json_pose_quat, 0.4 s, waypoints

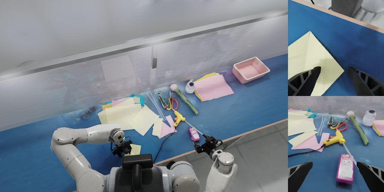R 260 -406 147, 77 30 -56, 38 -92 3, 82. L 228 94 21, -35 -14 -92, -53 85 7, 49. Camera -88 -21 1306, 53 -3 -85, -8 -100 -1
{"right": {"position": [0.260, -0.406, 0.147], "rotation": [0.077, -0.865, -0.178, -0.462], "gripper": 0.082}, "left": {"position": [0.228, 0.094, 0.021], "rotation": [0.194, 0.276, -0.941, 0.019], "gripper": 0.049}}

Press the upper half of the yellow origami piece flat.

{"left": {"position": [0.228, 0.094, 0.015], "rotation": [0.195, 0.273, -0.942, 0.019], "gripper": 0.050}}
